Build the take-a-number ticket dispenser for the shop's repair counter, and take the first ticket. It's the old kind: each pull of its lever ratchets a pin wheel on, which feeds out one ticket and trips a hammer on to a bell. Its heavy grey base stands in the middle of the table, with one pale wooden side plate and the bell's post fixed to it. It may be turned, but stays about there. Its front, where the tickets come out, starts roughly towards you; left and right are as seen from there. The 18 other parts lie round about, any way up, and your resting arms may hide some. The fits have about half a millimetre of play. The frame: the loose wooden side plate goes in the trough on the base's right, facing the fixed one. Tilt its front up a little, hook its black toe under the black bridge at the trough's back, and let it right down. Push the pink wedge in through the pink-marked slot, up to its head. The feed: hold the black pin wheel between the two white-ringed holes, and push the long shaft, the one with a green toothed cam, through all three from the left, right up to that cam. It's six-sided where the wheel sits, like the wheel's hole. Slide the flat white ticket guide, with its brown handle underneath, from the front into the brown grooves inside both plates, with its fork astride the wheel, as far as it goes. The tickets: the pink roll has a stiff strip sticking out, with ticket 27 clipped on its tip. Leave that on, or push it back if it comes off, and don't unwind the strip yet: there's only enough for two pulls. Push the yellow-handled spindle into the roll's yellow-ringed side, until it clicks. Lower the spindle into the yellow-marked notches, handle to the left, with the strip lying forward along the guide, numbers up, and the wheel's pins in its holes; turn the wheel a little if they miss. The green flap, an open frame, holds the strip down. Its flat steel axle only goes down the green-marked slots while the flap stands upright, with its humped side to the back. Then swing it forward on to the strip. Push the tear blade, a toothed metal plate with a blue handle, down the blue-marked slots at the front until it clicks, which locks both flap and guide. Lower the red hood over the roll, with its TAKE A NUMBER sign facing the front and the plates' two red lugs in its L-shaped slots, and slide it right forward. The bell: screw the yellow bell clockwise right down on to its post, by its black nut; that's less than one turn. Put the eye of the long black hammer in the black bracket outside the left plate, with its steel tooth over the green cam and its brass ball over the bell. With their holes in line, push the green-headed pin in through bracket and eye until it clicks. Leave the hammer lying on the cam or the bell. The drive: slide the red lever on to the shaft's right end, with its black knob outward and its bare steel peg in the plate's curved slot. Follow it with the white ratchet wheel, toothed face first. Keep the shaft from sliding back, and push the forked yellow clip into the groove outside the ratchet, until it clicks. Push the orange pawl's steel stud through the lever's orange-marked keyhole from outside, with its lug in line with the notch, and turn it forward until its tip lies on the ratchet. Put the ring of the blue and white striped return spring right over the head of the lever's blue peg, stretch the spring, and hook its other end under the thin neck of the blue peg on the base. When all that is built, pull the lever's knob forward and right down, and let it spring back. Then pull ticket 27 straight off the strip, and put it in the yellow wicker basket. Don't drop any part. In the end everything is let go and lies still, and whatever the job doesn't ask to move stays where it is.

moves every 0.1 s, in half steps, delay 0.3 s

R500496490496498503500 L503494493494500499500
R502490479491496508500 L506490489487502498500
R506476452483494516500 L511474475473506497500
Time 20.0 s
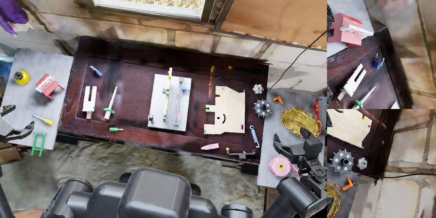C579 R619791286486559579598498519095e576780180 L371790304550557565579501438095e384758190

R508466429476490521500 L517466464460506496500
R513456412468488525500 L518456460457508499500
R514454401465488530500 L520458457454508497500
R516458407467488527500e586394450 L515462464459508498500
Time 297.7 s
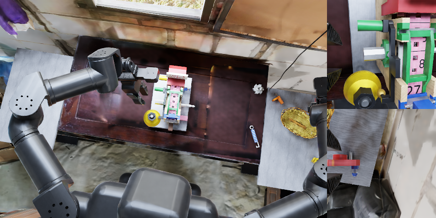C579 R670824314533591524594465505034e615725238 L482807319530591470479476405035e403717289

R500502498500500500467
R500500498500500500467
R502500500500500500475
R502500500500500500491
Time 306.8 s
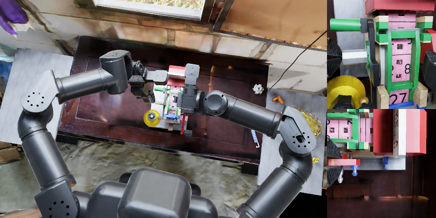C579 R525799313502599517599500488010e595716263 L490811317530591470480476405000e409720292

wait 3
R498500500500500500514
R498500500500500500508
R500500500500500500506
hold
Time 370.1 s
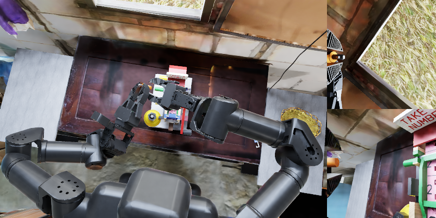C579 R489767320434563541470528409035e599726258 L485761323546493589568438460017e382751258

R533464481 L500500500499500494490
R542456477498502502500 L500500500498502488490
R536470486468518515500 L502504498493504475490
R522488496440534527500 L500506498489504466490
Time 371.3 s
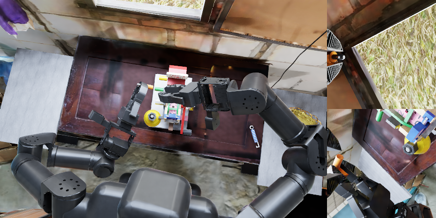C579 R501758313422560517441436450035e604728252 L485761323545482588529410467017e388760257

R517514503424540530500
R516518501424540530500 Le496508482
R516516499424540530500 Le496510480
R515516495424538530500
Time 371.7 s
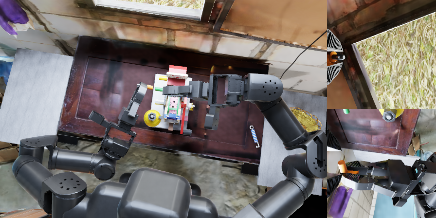C579 R504758314414549511451413503035e606733248 L484761323544481588523408468017e388761255

R513512493424538530500e522528447
R511512492424538530500e521526445
R509506492431534531500
R509504494438532527500
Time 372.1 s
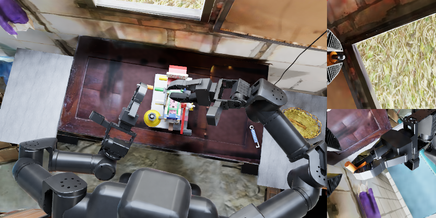C579 R507760315408535515480423560035e611736239 L485762323544481588522408469017e388762253

R498508498449526521500
R486508501460520516500 Le497504486
R470508504481510508500 Le497506486
R460510506
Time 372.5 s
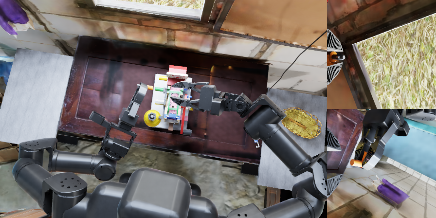C579 R509761315406525524513460591035e615739231 L485762323544481588522408469017e388762253

R464506505
R478504504e486520511
R493502506e493514504
hold
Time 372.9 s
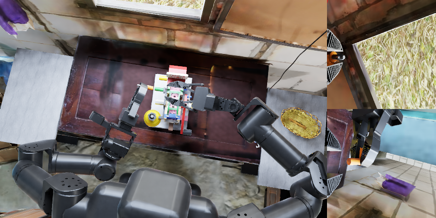C579 R503763316407523527520473594035e614741232 L485762323544481588522408469017e387763251

hold
hold
hold
hold
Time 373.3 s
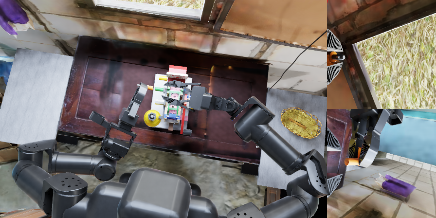C579 R502763316407523527520473594035e612743233 L485762323544481588522408469017e387763251

hold
R486504503500500502494
R473508506500500502494
R465512507498500502495
R463516510498502502500
R465514509
R469512506
R475510507
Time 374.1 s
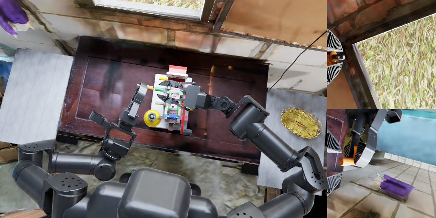C579 R496764318406522527521473594030e609745236 L485762323544481588522408469017e387763251

R479506506
R487504505
R493504504
R496504503
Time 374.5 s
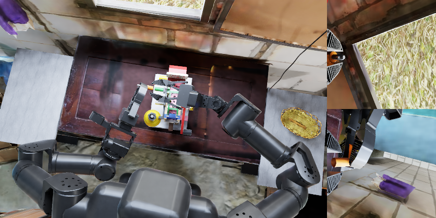C579 R490766319406521528522473594029e606748239 L485762323544481588522408469017e387763251

hold
hold
hold
R500502500500500500472
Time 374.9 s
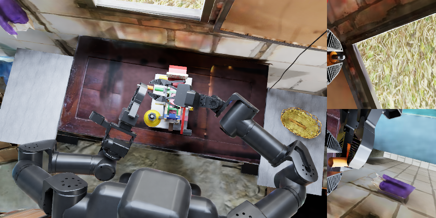C579 R489766320406521528522473594029e605748240 L485762323544481588522408469017e387763251

R500502500500500500472
R500500500500500500480
R500500500500500500487
R500500500500500500487
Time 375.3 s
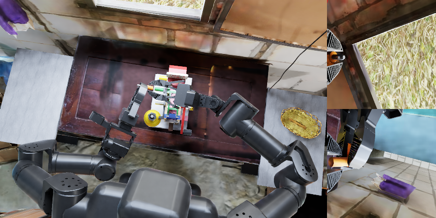C579 R489766320406521528522473594018e605748240 L485762323544481588522408469017e387763251

R500500500500500500487
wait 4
L500500500500500500522
L500500500500500500522
L500500500500500500519
L500500500500500500508
hold
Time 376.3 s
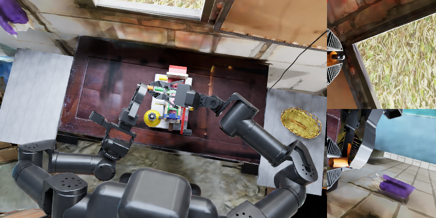C579 R489766320406521528522473594014e605748240 L485762323544481588522408469024e387763251

hold
hold
hold
hold
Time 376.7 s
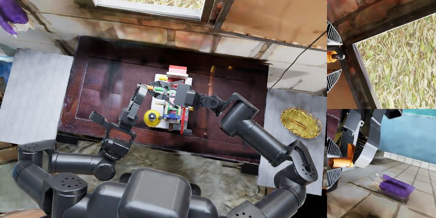C579 R489766320406521528522473594014e605748240 L485762323544481588522408469037e387763251

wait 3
L494502491
L490504482
L484510473
L483512467
R514498497494498499490 L480516451494502501500
R527496494485498499490 L479518439493504504500e471492449
R561500490471496496490 L515526442473514516500e464476463
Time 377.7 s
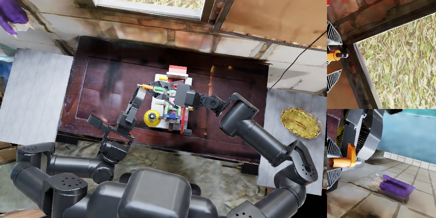C579 R489766320406521528522473594014e605748240 L483762319544480587522408468037e385762248

R586504482456494495490 L549530451457522527500
R609520484447494492490 L562512455453526528500
R615534483443492491490 L564506454453528528500
R617554484443492491490e510490490 L566502454455530528500
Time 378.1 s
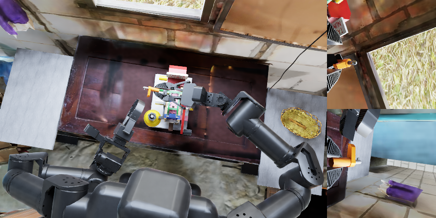C579 R497767317406527520518490598014e608745238 L484768307552497586528406480037e380759243

R613564483445494493490e500502498 L567500458457530527500
R605574485446496495490 L564498462461526526500
R597578484448494494490 L562494465464526524500e559524570
R583582487456494495490 L555494470467522519500e562524563
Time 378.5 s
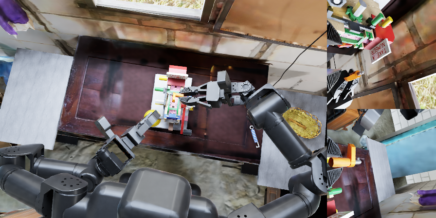C579 R520776312407537500512529595014e612739236 L496774297563540567548413507037e379753249

R573578489462496495490 L547492480473518516500
R553568491469498496490 L538498486480514514500
R538558494477500497490 L529498492484510511500
R502536500487500498490 L519500494489508508500
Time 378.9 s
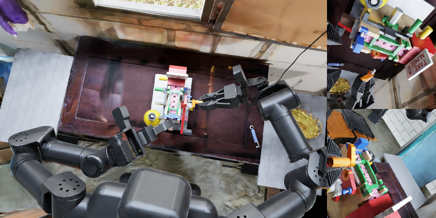C579 R538791308409537483509559580014e609740240 L508776288563567539565427521037e388756262

R474516503494500499490 L514496499495504505500
R467504501 L506498501
R478500500
R490500500 Le497488507
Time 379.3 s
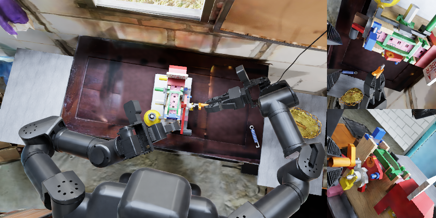C579 R543800308410536477510569572015e605743244 L513776285560575527572434523037e397757269

R496500499 Le497488507
hold
hold
hold
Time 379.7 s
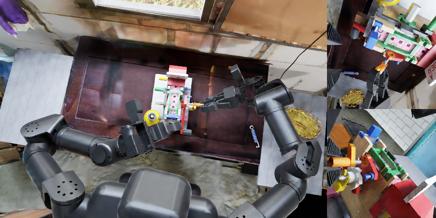C579 R539801308410536477509570571015e604744245 L513776285560576526572435524037e398756271

R494498499
R488498502
R488498502
R494498501
R494498501
R490498502
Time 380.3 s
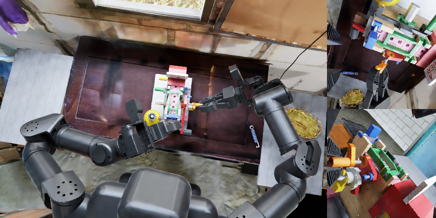C579 R538801308410536477509570571015e604744246 L513776285560576527572435523037e398756271

R488496502
R488496502
R490498502
R490498502
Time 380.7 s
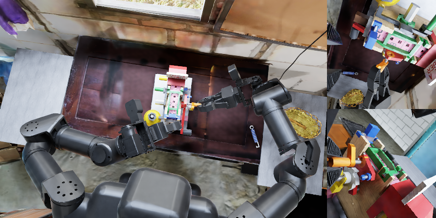C579 R537801308410536477509570571015e603744246 L513776285559576527572435523037e398756271

R490498502
R492500502
R496500501
hold
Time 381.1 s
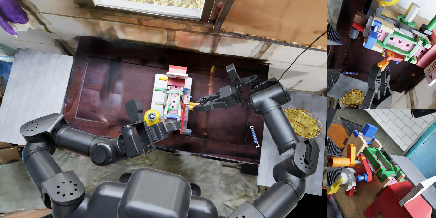C579 R535800309410536477509570571015e603744246 L513776285559576527572435523037e398756271

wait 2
R494498501
R490498500
R490500500
R492500502
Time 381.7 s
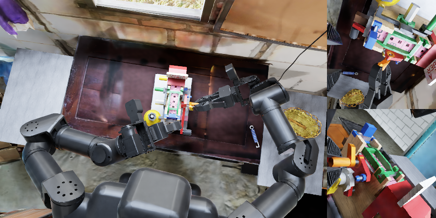C579 R534800309410536477509570571015e602744247 L513776285559576527572435523037e398756271

R490500502498498500490
R492498502
hold
hold
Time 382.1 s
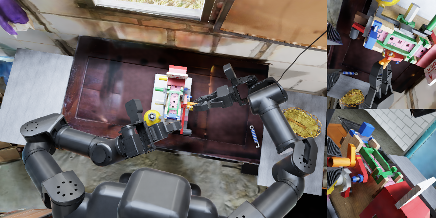C579 R532800309410536476509570571015e602744247 L513776285560576527572435523037e398756271

hold
hold
R500500500516500497490
R500500502531500492490
R500500500539498490490
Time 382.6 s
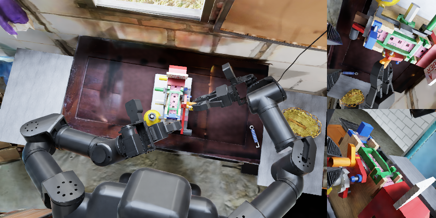C579 R532800309410536476509570571015e602744247 L513776285560576527572435523037e398756271

R500500500539498490490
R500500498538498494490
R500500498538498496490
R500500498538498496490
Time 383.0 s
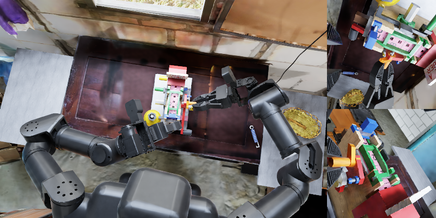C579 R532800310412545484512553584015e606743242 L513776285560576527572435523037e398756271

R500500500538498496490
R500500500538498496490e516510458
R500500500538500496490e514510458
R500500500538500496490
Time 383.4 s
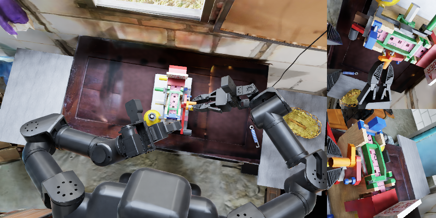C579 R532800311414552499513524596015e611743234 L513776285560576527572435523037e398756271

R500500498538498496490
R500500498538498496490
R500500498538498496490
R500498500538498496490
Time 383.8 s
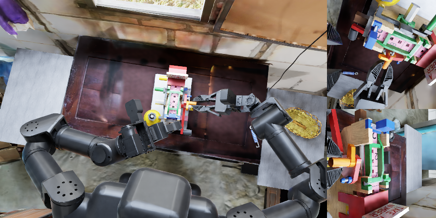C579 R532801312416553511512499599015e614744228 L513776285560576527572435523037e398756271

R500498500538498496490
R500498500538498496490
R500498500538500496490
R500498500538500496490e501512475
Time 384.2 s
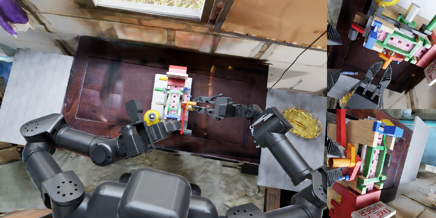C579 R532800312417551525511470595015e615744222 L513776285560576527572435523037e398756271

R500498498538498496490e500514478
R500498500538498496490
R500498500538498496490
R502498500522500498490
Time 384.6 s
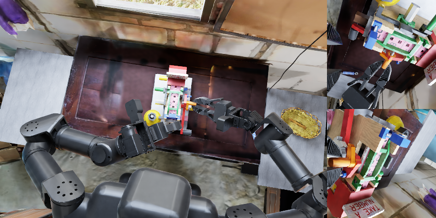C579 R532800313419543540508441581015e616745218 L513776285560576527572435523037e398756271

hold
hold
hold
hold
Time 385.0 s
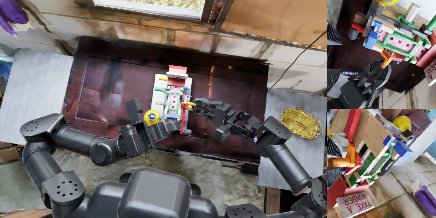C579 R532800313420538546506429570015e616747216 L513776285560576527572435523037e398756271

R500500500500500500522
R500500500500500500522
R500500500500500500519
R500500500500500500508
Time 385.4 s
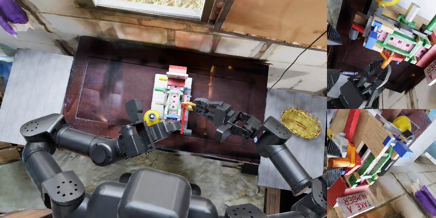C579 R532800313420538546506429570015e616747216 L513776285560576527572435523037e398756271

hold
hold
hold
hold
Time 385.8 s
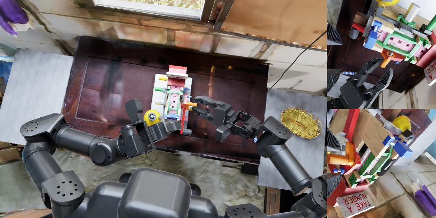C579 R532800313420538546506429570035e616746216 L513776285560576527572435523037e398756271

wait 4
R509496494
R518492490
R531486483
R538482478
R552494475487512495500
R562506475475524489500
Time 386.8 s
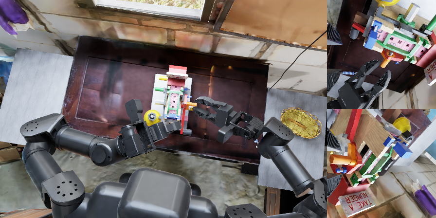C579 R535799311420538546506429570035e617744214 L513776285560576527572435523037e398756271

R565522470461534481500
R563534471452542477500
R561534469450544477500
R559532471450544477500
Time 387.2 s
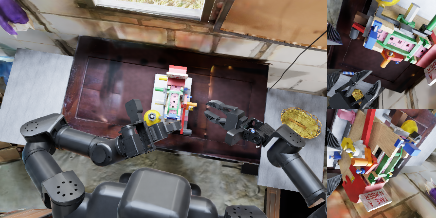C579 R549800307431552551514441579035e622733207 L513776285560576527572435523037e398756271

R563530477452546475500
R561528479452546475500
R559526480452546477500
R560526484452546477500
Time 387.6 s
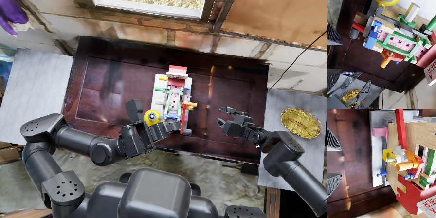C579 R562808302457577546533466588035e624726204 L513776285560576527572435523037e398756271

R562526485452546477500e465570587
R563528487452546477500e457560599
R564532485452548477500
R568532484450548477500
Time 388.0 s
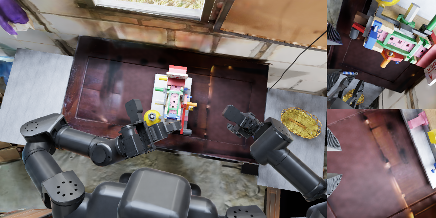C579 R576815296486596524558489580035e621733216 L513776285560576527572435523038e398756271

R590528482447556470500e451392649
R603524483442560465500e425408654
R608516488448558464500e410432641
R604510497458550464500e403462616
